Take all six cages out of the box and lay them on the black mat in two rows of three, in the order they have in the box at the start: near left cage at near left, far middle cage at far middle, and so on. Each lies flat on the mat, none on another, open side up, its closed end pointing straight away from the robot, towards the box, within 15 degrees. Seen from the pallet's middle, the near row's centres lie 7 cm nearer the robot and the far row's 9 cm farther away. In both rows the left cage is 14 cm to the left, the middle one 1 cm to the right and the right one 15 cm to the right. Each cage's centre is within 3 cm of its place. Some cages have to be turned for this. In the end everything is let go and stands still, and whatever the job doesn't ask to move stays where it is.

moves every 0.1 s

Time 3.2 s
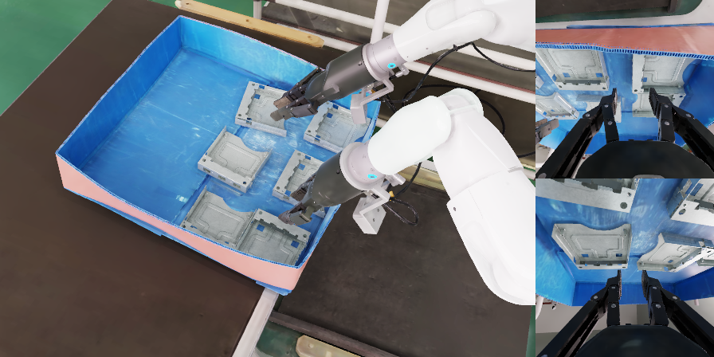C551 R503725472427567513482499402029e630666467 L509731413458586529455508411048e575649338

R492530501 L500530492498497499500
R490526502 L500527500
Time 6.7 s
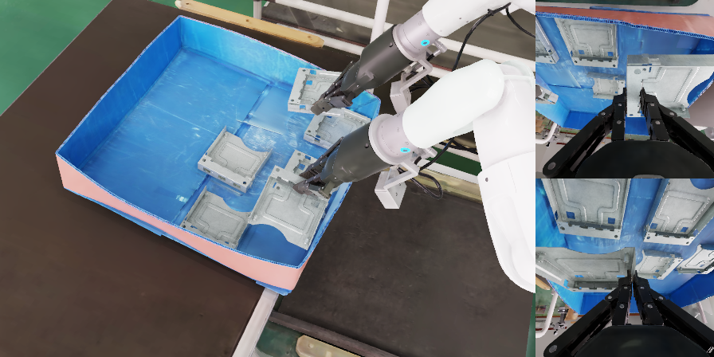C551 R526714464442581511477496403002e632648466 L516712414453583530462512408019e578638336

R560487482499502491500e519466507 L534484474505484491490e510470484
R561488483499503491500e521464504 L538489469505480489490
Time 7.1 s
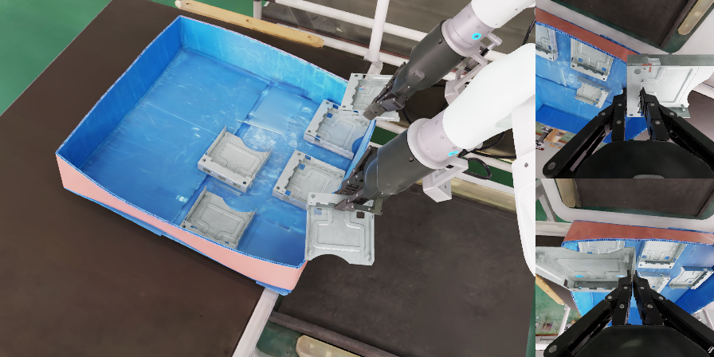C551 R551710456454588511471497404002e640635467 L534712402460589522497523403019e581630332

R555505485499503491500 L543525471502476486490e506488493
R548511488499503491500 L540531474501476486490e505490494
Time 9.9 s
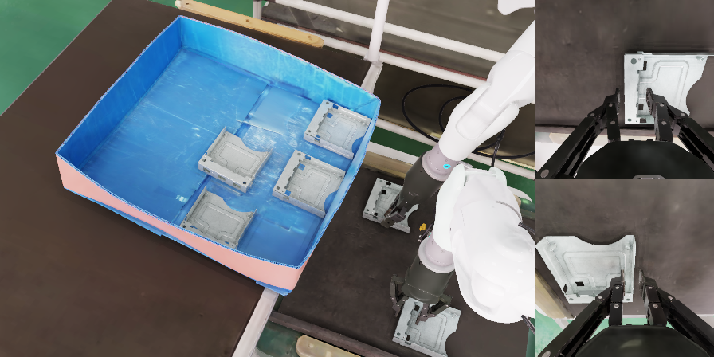C551 R570795452474596508461497408020e635673473 L573791388494600499591505459039e575667343

L500501498
L500501498
L500501498
L500501498
L500501498
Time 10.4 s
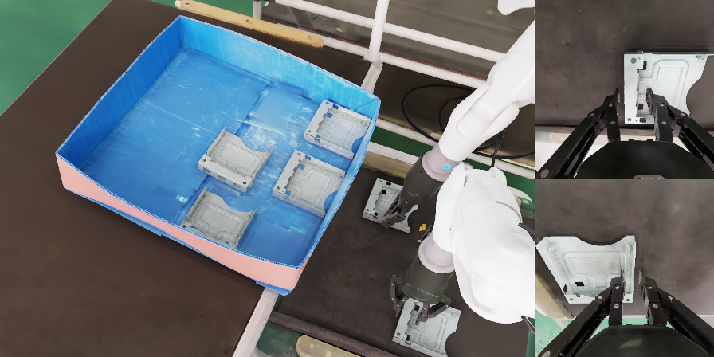C551 R570795452474596508461497408020e635673473 L573791388494600499591505459039e575667343

hold
hold
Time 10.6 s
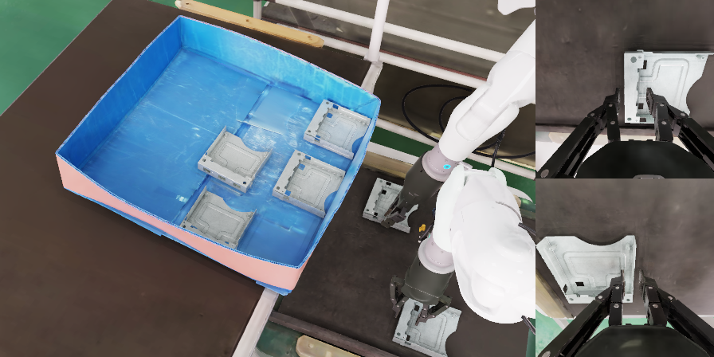C551 R570795452474596508461497408020e635673473 L573791388494600498591505459039e574667343

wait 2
R501490500 L501491500
R503480500499500499500 L501482500
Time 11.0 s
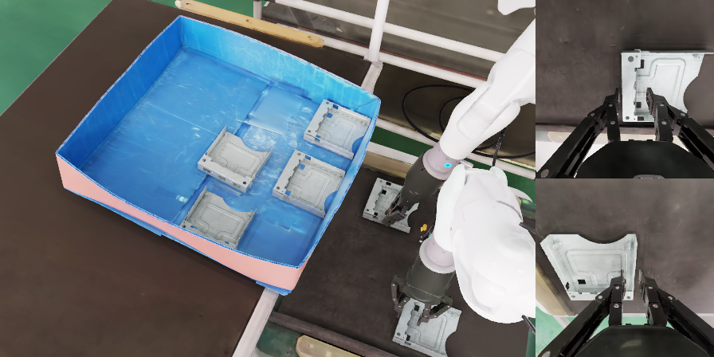C551 R570792452474596508462498408020e635671473 L574790387495600498591504459039e574665343

R502466498497507498500 L495467503501498500500
R502458498495514498500 L490458503502495500500
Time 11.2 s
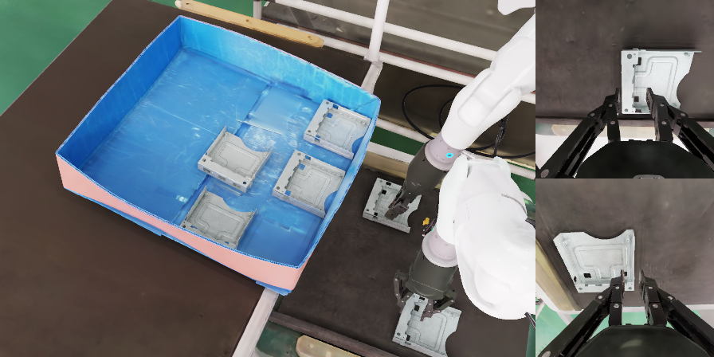C551 R571785452476597508455496411020e635666473 L574783388496600499592503461039e574661342

R495446495491525500509 L478449505504490502500
R493439494488535502509 L470443506505486504500
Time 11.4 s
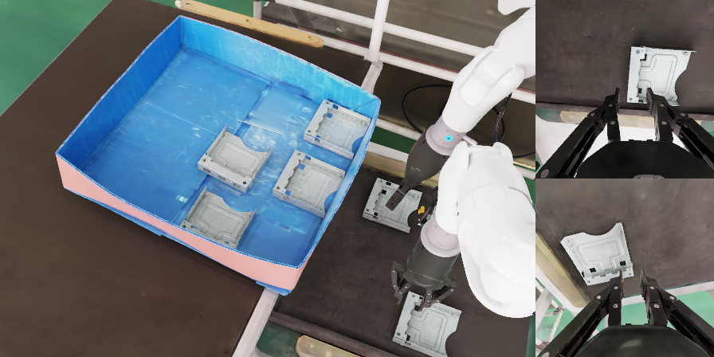C551 R570773452477597506437490423025e635659473 L570773388495600501595505468039e574655339

R490436492487539504506 L464440508507483506500
R491438492486541505500 L462440508508481507500
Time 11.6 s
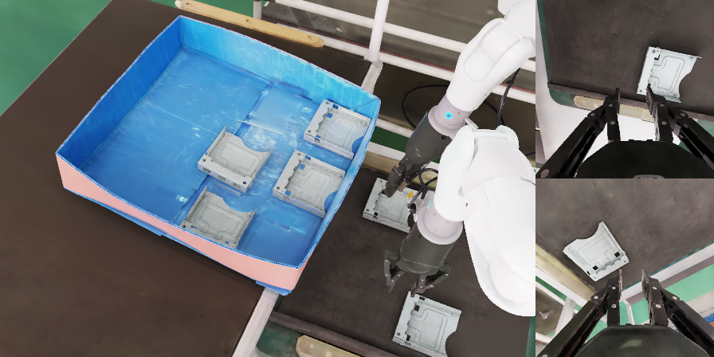C551 R568760450475597504417481448028e637652473 L564762390491599505598510481039e575648336

R491440493485541506500 L460440507508480507500
R490442494485540506500 L460440508509481508500
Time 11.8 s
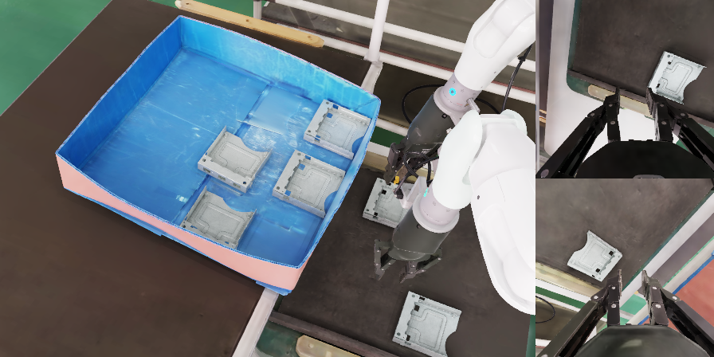C551 R566748449472596501406473478029e639646473 L556750391485599509599515497039e576641333

R489446495485540507500 L459441509510480510500
R487449495485540508500 L458442508511480510500
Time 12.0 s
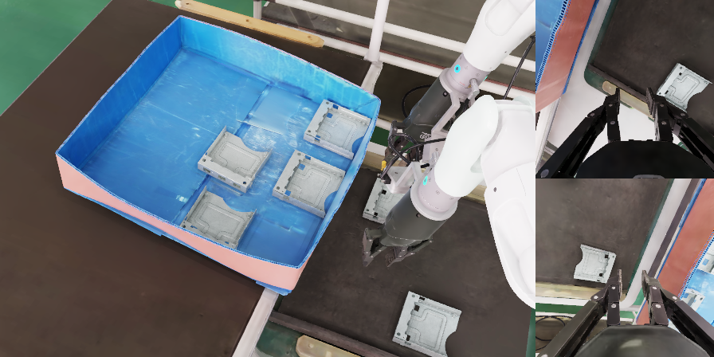C551 R564737448467594500406467512029e641640472 L548739393477597513597521513039e578635331

R484455497485539507500 L455444509511479511500e515468489
R480460498485539508500e509472491 L452447509512478512500e515470493
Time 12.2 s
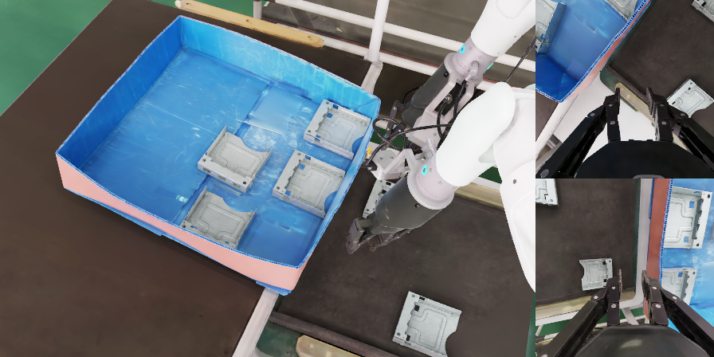C551 R561728448462592501417465543029e643635471 L539729394468593516591526531039e581630329

R474469499484539508500e506477490 L447455511513478513500
R470475500484538508500 L445465512514478513500
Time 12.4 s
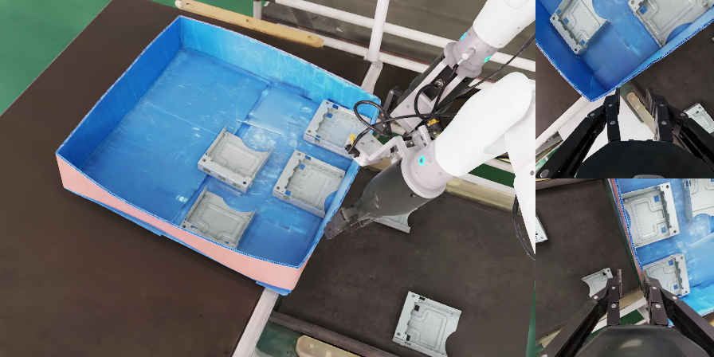C551 R555722448457590502436468570029e644631469 L528720397456588519582530550039e583627328

R468487503484539508500 L443485510513478512500
R466493504484538508500 L442500511512479511500
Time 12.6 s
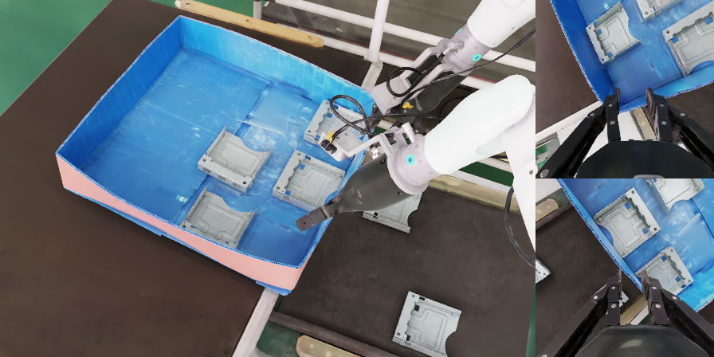C551 R549719449452588505462475589029e643630467 L515717398445582519568531566039e582627329

R468507505483538507500 L445518510511481510500
R469517503483538507500 L447527510512482510500
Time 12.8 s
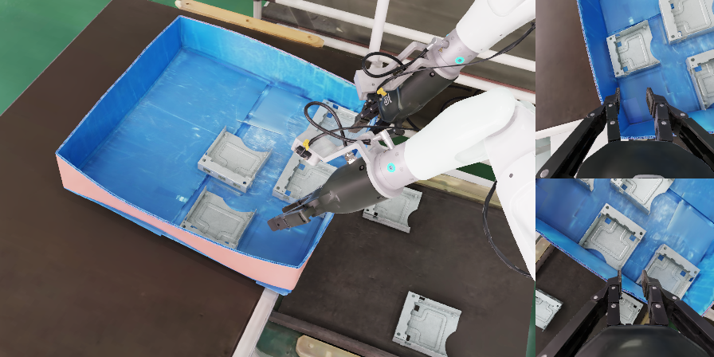C551 R542721450449586508492487599029e640631465 L502720400436575517554528579039e580632333

R476526501485533505500 L456531507510486508500e484542516
R479527500487528504500e480520491 L464531505508489507500e485545514
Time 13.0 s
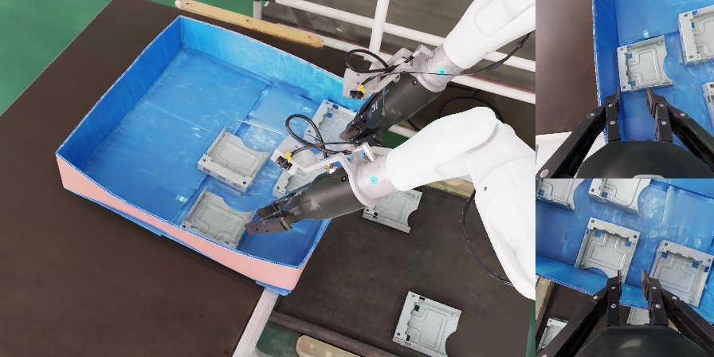C551 R537727450449585511517498599029e636633462 L492724401429569516544525586039e578639335

R485524500490522503500e483520494 L473528500507490505500
R490520499492516502500 L480525499505493504500
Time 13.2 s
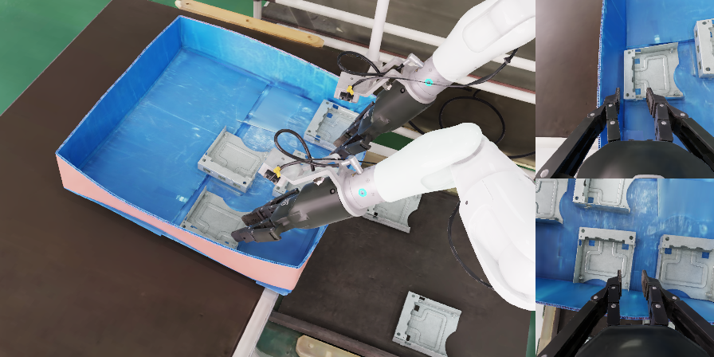C551 R535731449449585512532505595029e633637461 L486729401425565514537522590039e576646337

R494510499496508501500 L490514502503496502500
R498503500 L499507501e498511502
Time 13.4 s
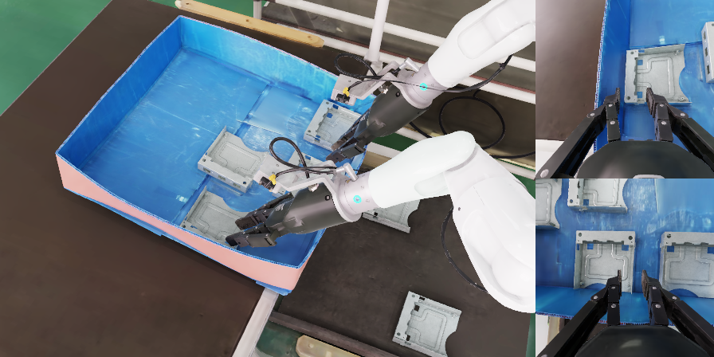C551 R534733449449585513535507593029e632638461 L485731401425564514535521591039e575649338

L501501502e499506500
hold
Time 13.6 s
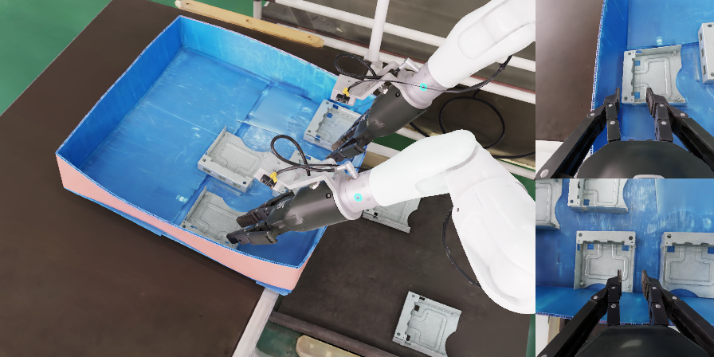C551 R534733449449585513535507593029e632638460 L485731402425564514535521591039e575650338

L500501498
hold
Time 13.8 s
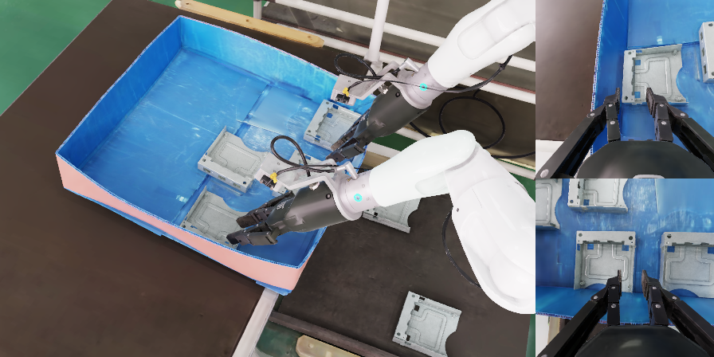C551 R534733449449585513536507593029e632639461 L485731401425564514535521591039e575650338

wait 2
R496506504499501502500 L491504497500501500500
R493511507499501503500 L483508496501502500500
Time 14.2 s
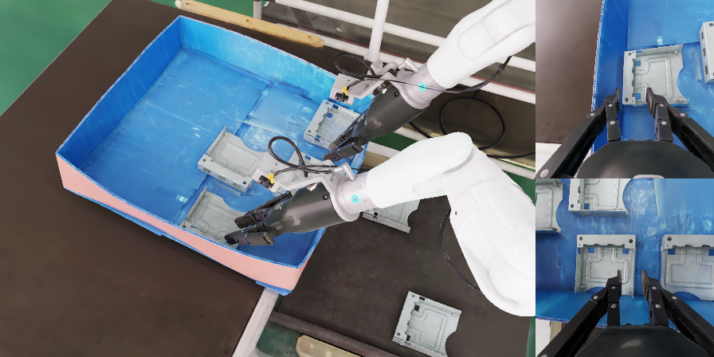C551 R532734450447584513536509593029e632639461 L483732402425564515536521591039e575651337

R493517506501501501500 L479513497
R490516502502502500500 L479516500e498522506
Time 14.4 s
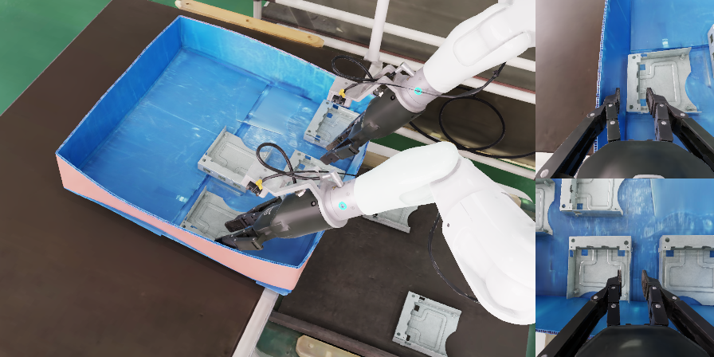C551 R531737452447584514538508592029e631642461 L478734401425564516537520591039e574654337

R489515500 L483516505e499523511
R491514501 L487518505
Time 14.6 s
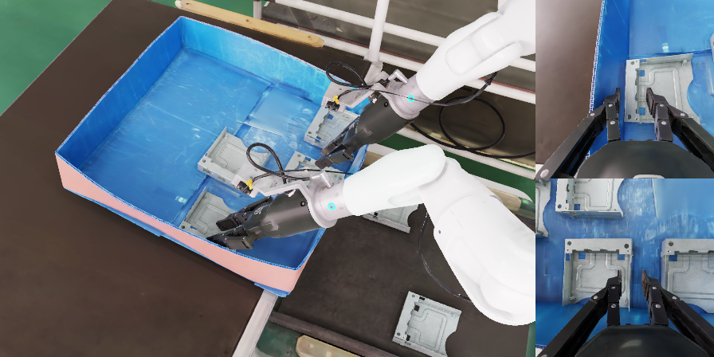C551 R529740452447584515538507592029e629644460 L475736403424563516537520591039e574658338

R494512504e495516501 L491518504
R495510502e496516502 L492514504
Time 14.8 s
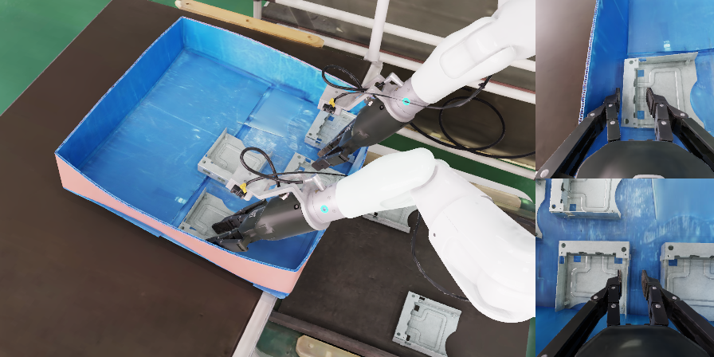C551 R527742452447583515538507592029e628647460 L473739403425564516536520591039e574660341

R497508502 L494510504
R497506502 L496507503
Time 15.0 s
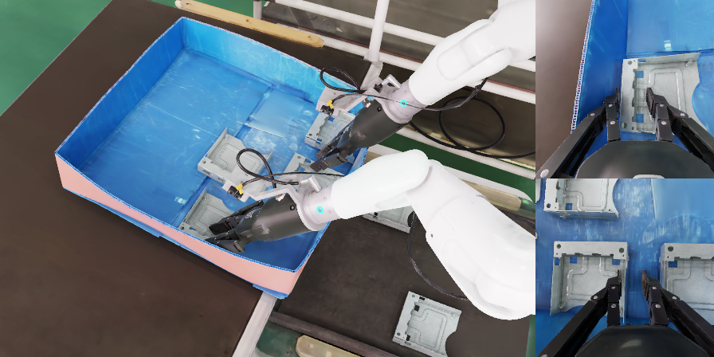C551 R527744453447584516538507592029e627648460 L471740404425564516536520591039e574662342

R498503500500500500472 L498504502499500500461
R499502499500500500472 L499502501499500500461
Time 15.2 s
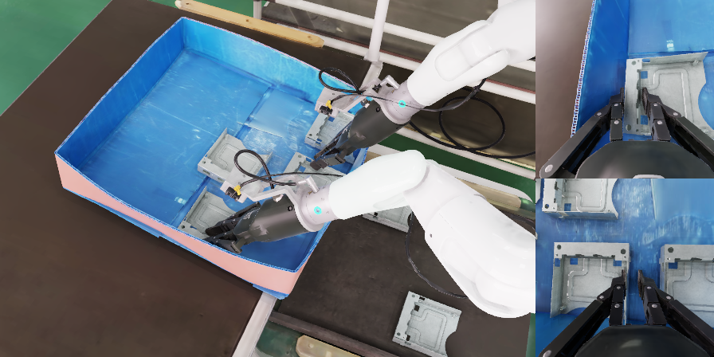C551 R526744453447583516538507592010e627649460 L470741403425564515536521591023e574662343

R500501499500500500484 L502502503500500500474
L502502503500500500481
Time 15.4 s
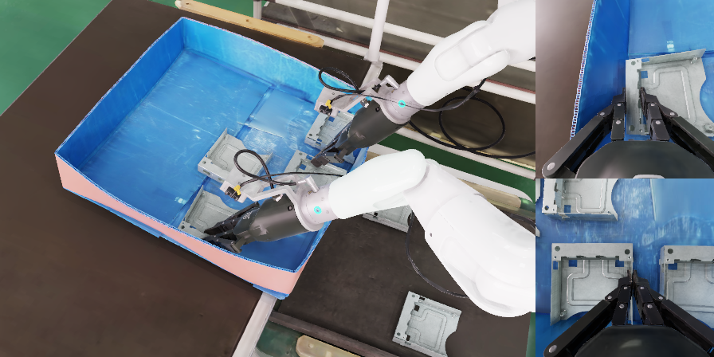C551 R526744453447583516539507592002e627649460 L470741403424564515535521591020e575662343

R501501498 L502502503499501500481
R501501498 L502502503500501500481
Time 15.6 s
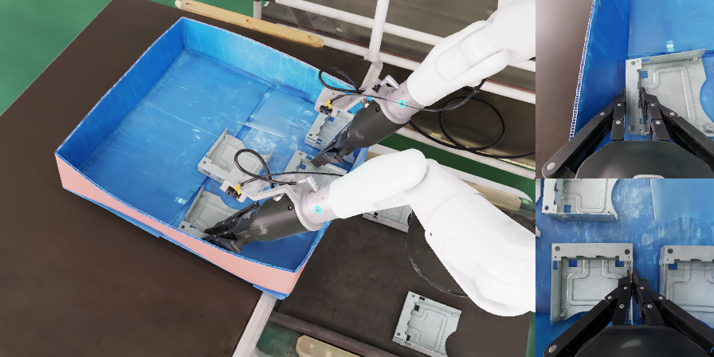C551 R526744453447583516539507592002e627649460 L470741404424564515536521591020e575662343

R500496499 L502496503
R500492499 L502491502
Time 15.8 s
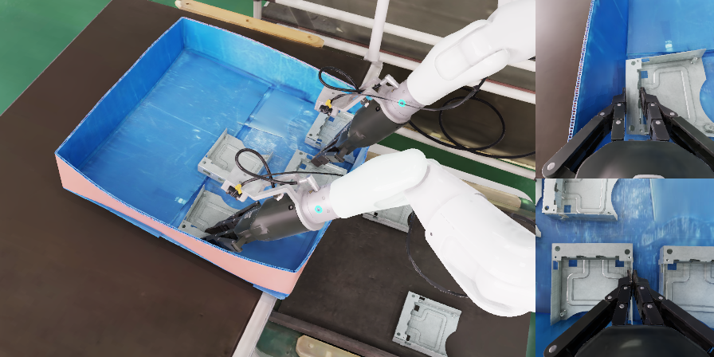C551 R526743454447584516538507592002e627648460 L471741404425564515536521591020e575662343

R499484499 L501481502
R497479498 L499472502e501491499
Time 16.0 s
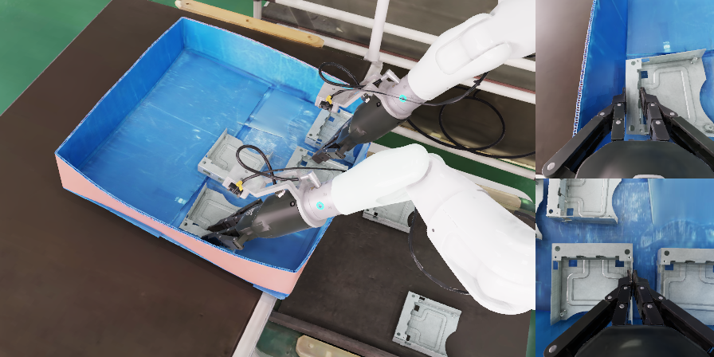C551 R526740454448584516538507592002e627647459 L472737404425564515536521591020e575660343

R498473499499500501500 L505466505500503499490e500486496
R500470499498500502500e506492504 L513467507499504498490
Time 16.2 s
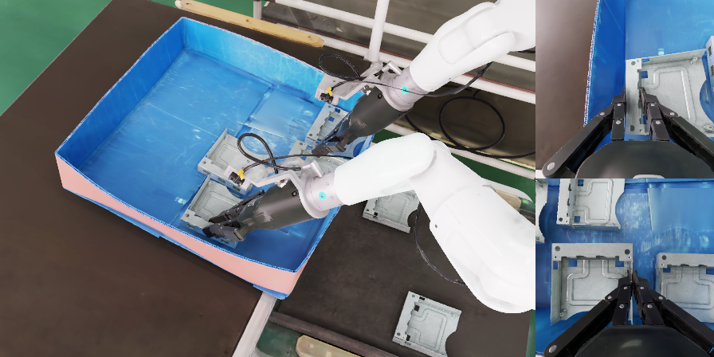C551 R526734453447583515538508592002e628644459 L474732405427566516539521590020e575657342

R501472500e506494506 L513469505500504498490
R503477503499500501500 L513472504500506498490
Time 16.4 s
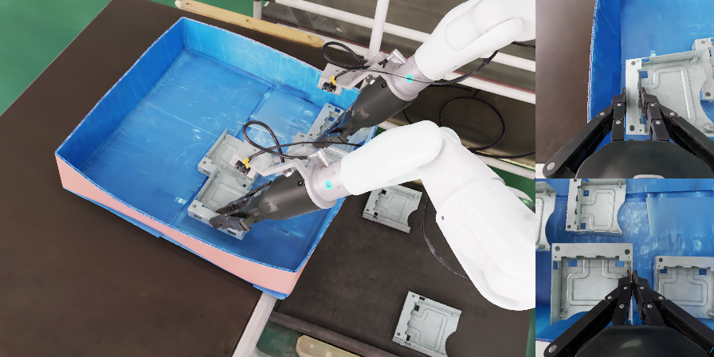C551 R526729453446583514538509592002e629643460 L477727406429568519543521588020e575653340

R502487501 L506483499500503499490
R500495501 L499490498
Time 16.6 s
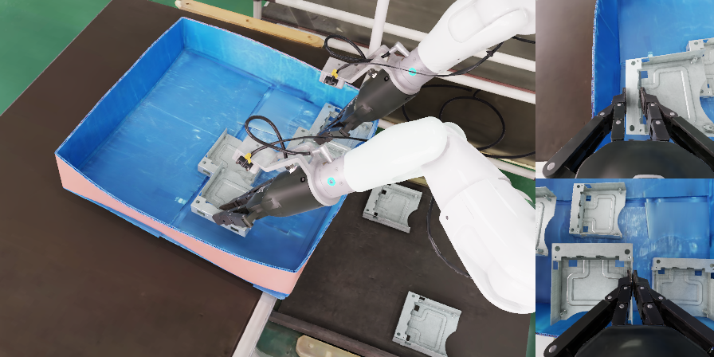C551 R527727454446583514538509592002e630642460 L478725406429568520545521587020e575651338

L499496500
L499497501
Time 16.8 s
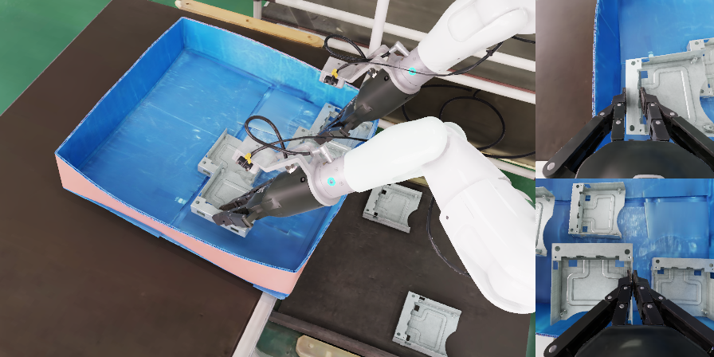C551 R527727454446583514538509592002e630642460 L478725406429568520544521587020e575651338

L499497501
L499497501
L499497501
L499497501
L499497501
L499497501
L499497501
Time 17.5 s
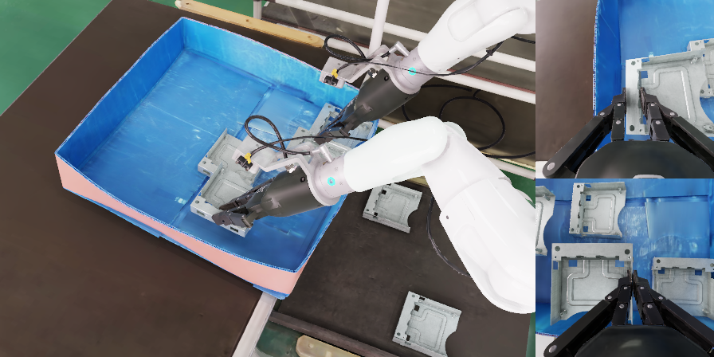C551 R527727454446583514538509592002e630642460 L478724406429568520544521587020e575651338

L500498501
hold
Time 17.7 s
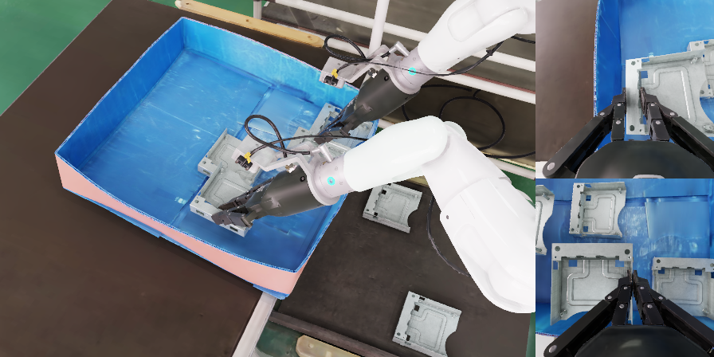C551 R527727454446583514538509592002e630642460 L478724406429568520544521587020e575651338

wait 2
R507488499498500500500 L512494497498506497490
R513476498497500500500 L524489493496511494490
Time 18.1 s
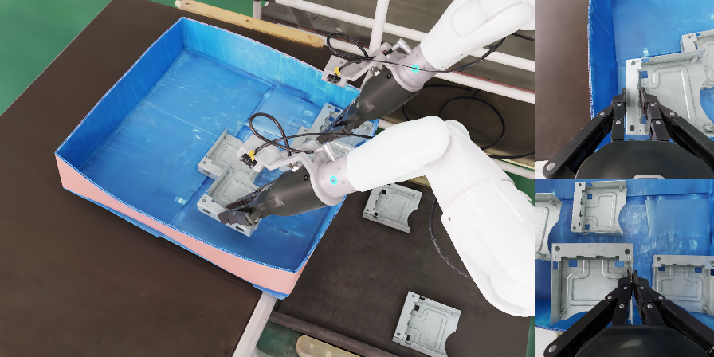C551 R529724453446583512538511592002e631640461 L483724406433571523551522583020e575649335

R525468495496500499500 L534480484497515493490
R537469490496499497500 L541477479496518493490
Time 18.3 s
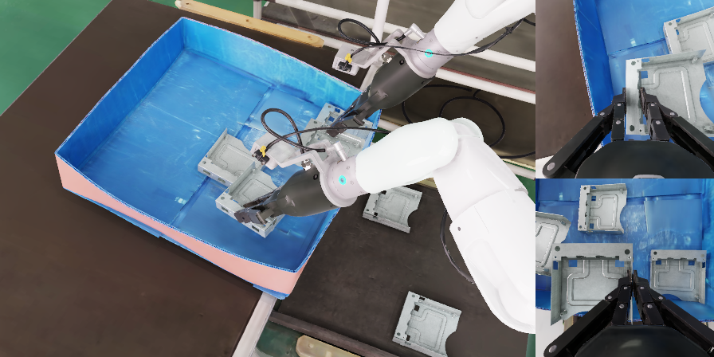C551 R534718452447584510538513592002e635636463 L491721404441575529563521574020e575645327

R550479485496498494500 L548476474497521493490
R559488482496498491500 L552476473498524493490
